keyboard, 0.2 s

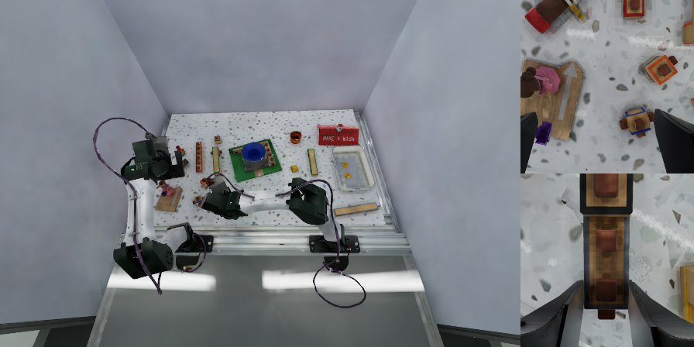R -191 864 361, -33 72 61, 87 -2 50, 31. L -398 732 452, -9 76 64, 99 1 13, 86. Camera 932, -4 86 51, 100 5 0

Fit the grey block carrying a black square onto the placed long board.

R> a4 r28 w35 i1 e2 j3 x31
